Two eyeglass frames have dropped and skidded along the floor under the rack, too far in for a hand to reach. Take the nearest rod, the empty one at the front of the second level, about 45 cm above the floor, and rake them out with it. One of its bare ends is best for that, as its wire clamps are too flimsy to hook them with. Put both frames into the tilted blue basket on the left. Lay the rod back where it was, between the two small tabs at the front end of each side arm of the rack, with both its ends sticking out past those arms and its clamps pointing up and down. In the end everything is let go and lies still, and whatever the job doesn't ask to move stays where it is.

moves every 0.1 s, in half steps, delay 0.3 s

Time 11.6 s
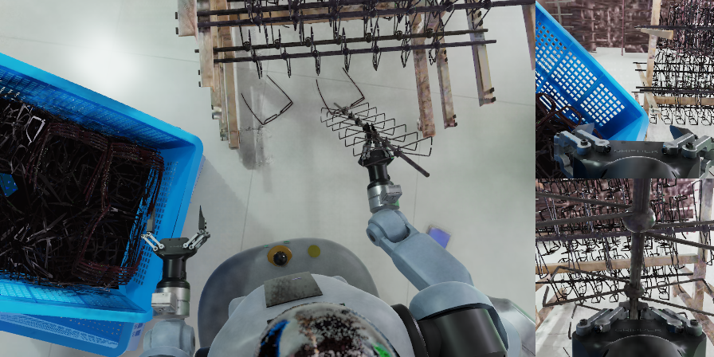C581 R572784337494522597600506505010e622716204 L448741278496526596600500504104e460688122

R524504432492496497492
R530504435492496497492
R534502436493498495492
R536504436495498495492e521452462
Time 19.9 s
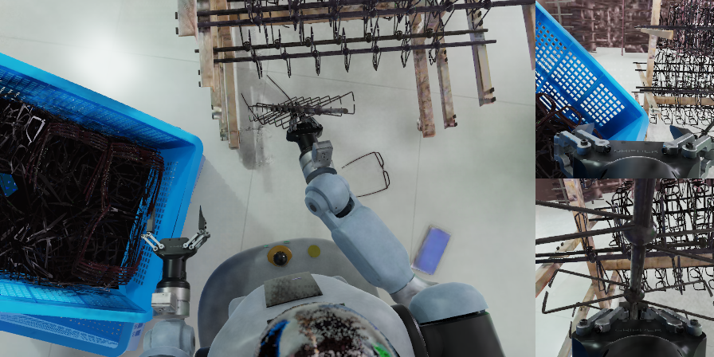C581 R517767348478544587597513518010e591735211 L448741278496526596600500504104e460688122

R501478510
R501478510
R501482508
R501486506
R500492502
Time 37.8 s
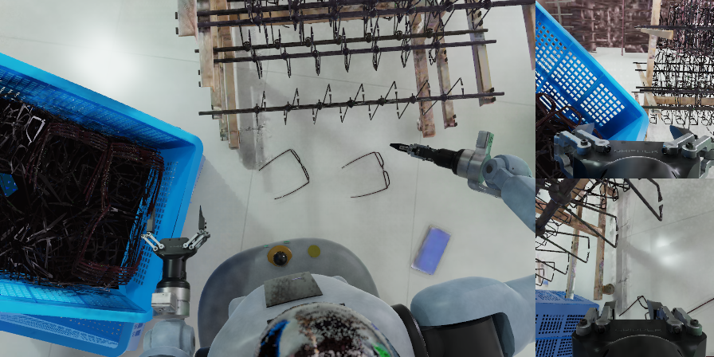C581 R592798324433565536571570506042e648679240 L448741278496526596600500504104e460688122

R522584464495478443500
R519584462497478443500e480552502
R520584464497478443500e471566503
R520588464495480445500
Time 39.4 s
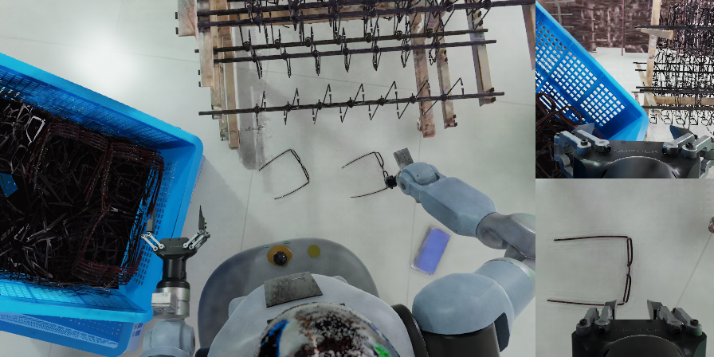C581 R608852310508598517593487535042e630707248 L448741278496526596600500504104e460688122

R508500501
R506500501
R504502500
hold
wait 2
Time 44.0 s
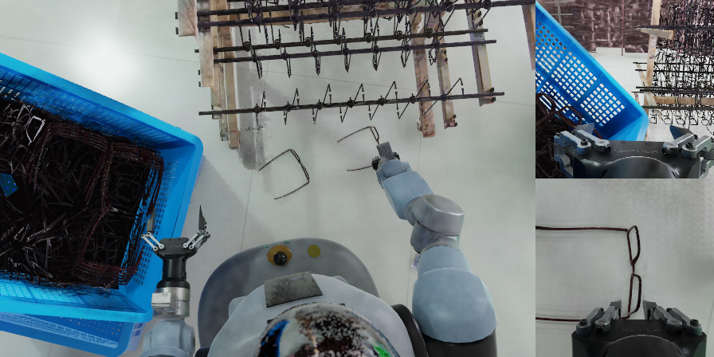C581 R605875335514591540593474527020e591727260 L448741278496526596600500504104e460688122

R500502500500500500492
hold
hold
hold
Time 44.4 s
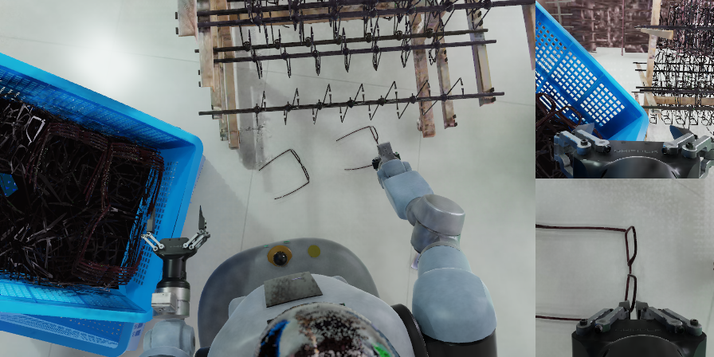C581 R605875335514591540593474527009e591727260 L448741278496526596600500504104e460688122

hold
hold
hold
R498486498 L482490500
R498472496 L466480500500496500500
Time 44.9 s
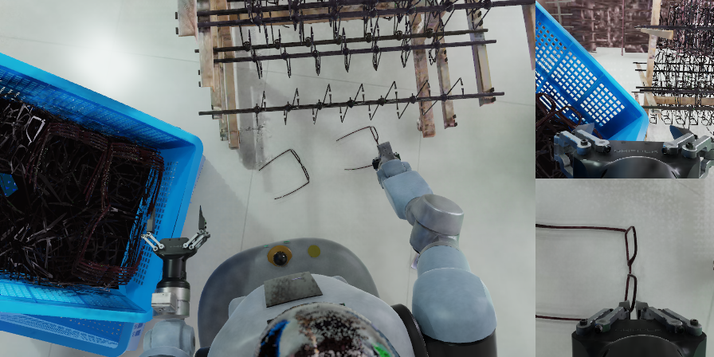C581 R606875335514591540593474527009e592727260 L448741278496526596600500504104e460688121

R495442493 L428456499502492502500e450476494
R483420492 L398438498502490500500e438468493
R473404493501496506495 L386424496502492504500
R463402491501496506500 L384418494503492504500
R456400481497494510500 L391410489503490504500
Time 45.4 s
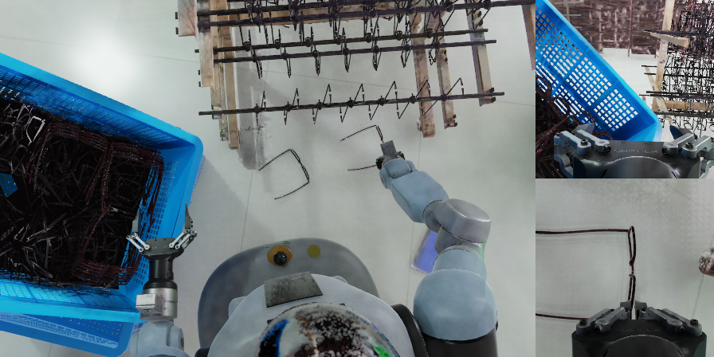C581 R608867334517590539592472526006e606722256 L438735278492526596600498509104e456686121

R445402471494492515500 L393404485501490506500
R431402457491488521497e573436463 L404392480502492504500
R416404443489486527497e567432466 L408386477502492504500
R403404434488486531497 L416392476501492506500
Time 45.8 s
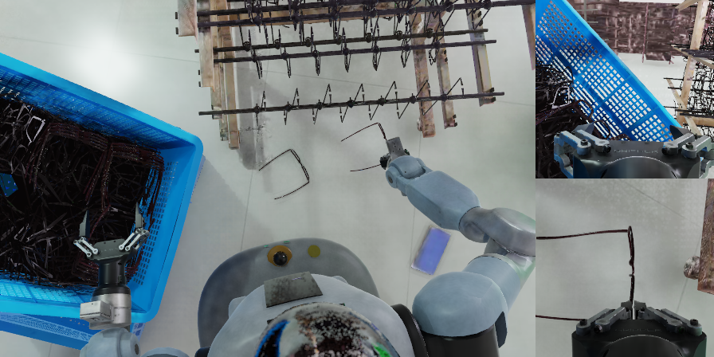C581 R605848331513592538593475528005e625711250 L415719276485525596599498516104e450679119

R406402432486484531497 L422400476501492506500
R402404432486482531497 L444430483502494504500
R405404436486484531497 L463454489
R401406438488484529497 L483480494
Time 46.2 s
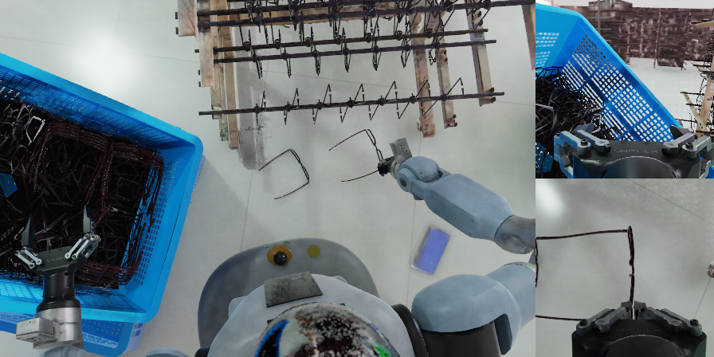C581 R590830319494595530593495537005e638697245 L398698272480523595598499521104e450674118

R402406442491484525497 L492494497
R396408445491484523497
R393408451493484523497
R388408458495486522497
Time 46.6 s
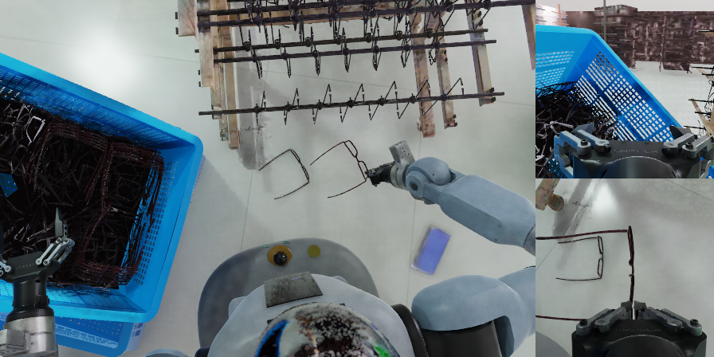C581 R572812307472594519587516546005e645684244 L391690270477522595597500523104e449673118

R389408464498486520497
R383408470500486518497e496496518
R384410474500486516497e491506523
R380412473502486516497
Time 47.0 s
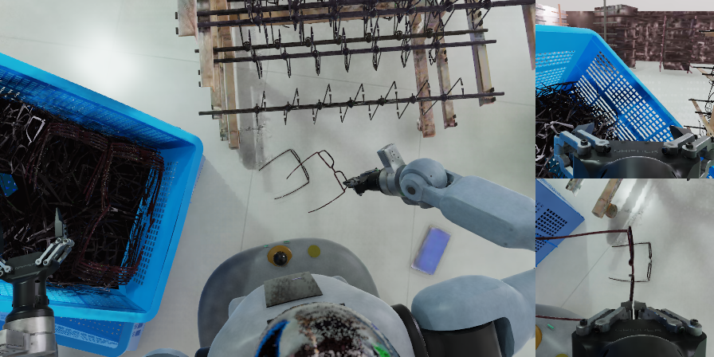C581 R552795297458590510579531553005e647679244 L391690270477522595597500523104e449673118

R376412475502486516497
R376412473502486516497
R378410479504486517497
R380410477504486515497e464524564
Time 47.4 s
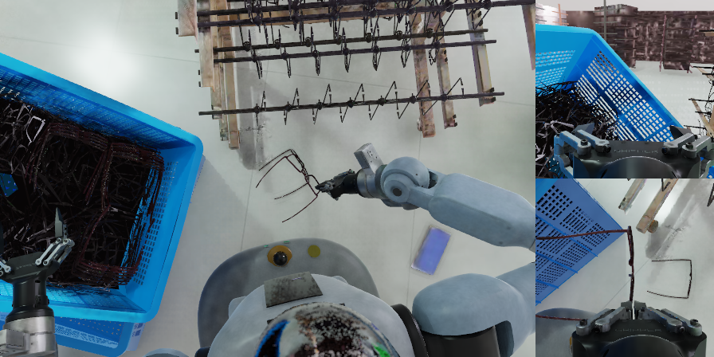C581 R530779291448585506570539559005e644682248 L391690270477523595597500523104e449673118

R382410476504486515497
R380410475504486515497
R382414474502486514497
R382414476502486514497
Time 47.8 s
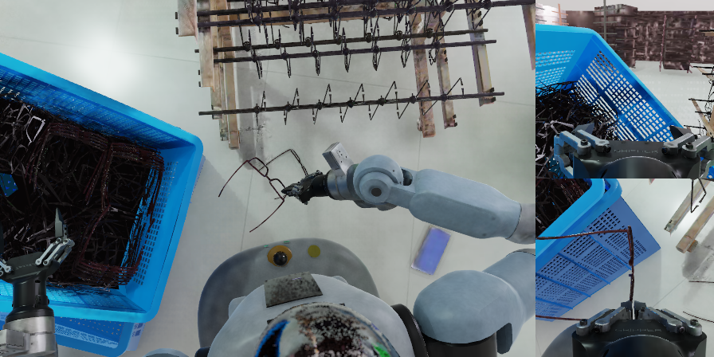C581 R506762287440580502561545565005e637690257 L391690270477523595597500523104e449673118

R384416476504488515497
R379430481504492517497
R377446483502498518497e410524564
R372476492500506518497e407526551
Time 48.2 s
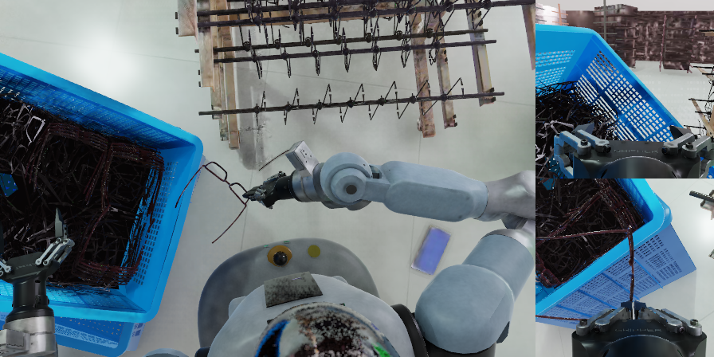C581 R483746282433574497551549571005e623697271 L391690270477523595597500523104e449673118

R369498498502510518497
R375520497500512518497
R384536496498512516497
R409552499497508508497e427530503
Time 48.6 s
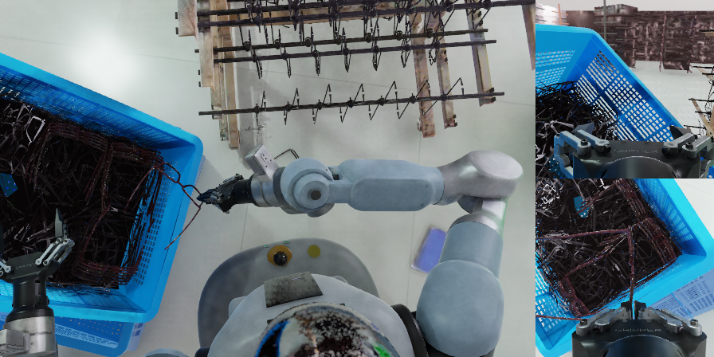C581 R457737280423564499544554572005e605704282 L391690270477523595597500523104e449673118

R432560500e441514507
R461548509
R475530505
R490514503
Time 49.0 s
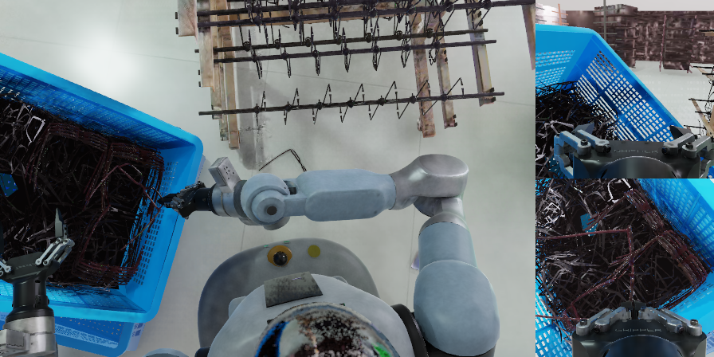C581 R435743279418557504544558569005e588714282 L391690270477523595597500523104e449673118

R496504498
hold
hold
hold
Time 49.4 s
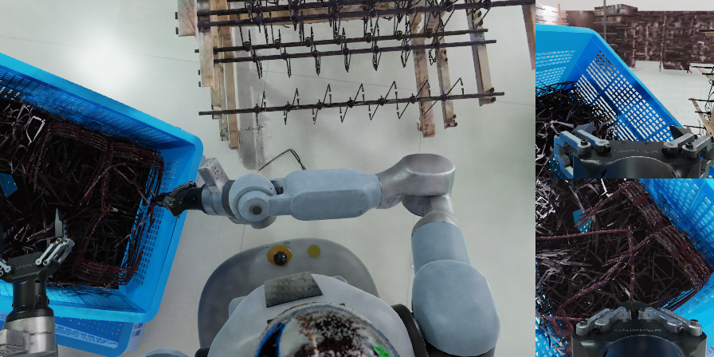C581 R431749280419558505545557569005e583715282 L391690270477523595597500523104e449673118

R494502499
R490508501502500500497
R480520502506500499497
R471530503510500499497
R464536502510502499497
R463542504510502497497
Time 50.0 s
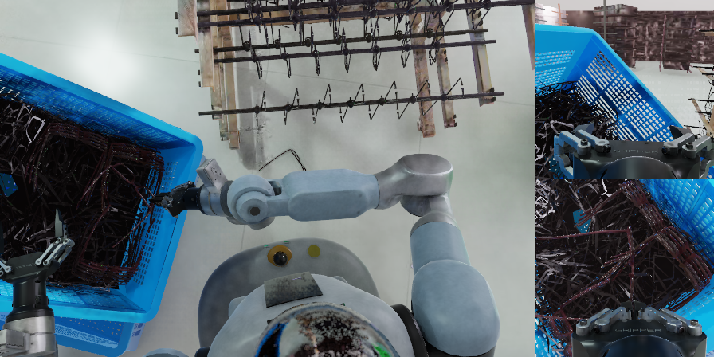C581 R429750280418558505545556570005e581715282 L391690270477523595597500523104e449673118

R468538502510500497497e464504502
R471534505510500499497
R481522506508502499497
R487514505
